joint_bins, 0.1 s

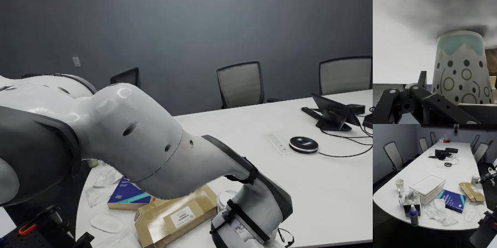R joints -52 69 -1 -79 70 117 -146, 539 -385 54, 64 53 -56, -64 77 0, 88. Camera 123 -544 644, 72 52 -46, 54 -84 -11

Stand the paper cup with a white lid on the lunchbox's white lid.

128 128 128 128 128 128 128 255
